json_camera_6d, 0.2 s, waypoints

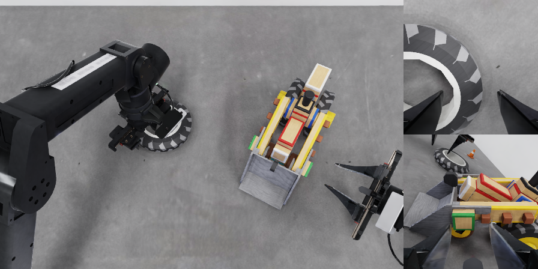R 249 78 667, -76 -39 51, 42 -90 -6, 39. L -126 4 786, -1 51 86, -59 69 -42, 56. Camera 716, 1 -51 -86
{"right": {"position": [0.249, 0.078, 0.667], "rotation": [-0.488, -0.169, -0.856, 0.422, -0.905, -0.062], "gripper": 0.039}, "left": {"position": [-0.126, 0.004, 0.786], "rotation": [0.809, 0.507, -0.298, -0.588, 0.693, -0.418], "gripper": 0.056}}

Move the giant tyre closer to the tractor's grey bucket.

{"right": {"position": [0.250, 0.078, 0.668], "rotation": [-0.485, -0.170, -0.858, 0.428, -0.902, -0.064], "gripper": 0.039}, "left": {"position": [-0.126, 0.007, 0.796], "rotation": [0.813, 0.502, -0.295, -0.583, 0.700, -0.413], "gripper": 0.057}}
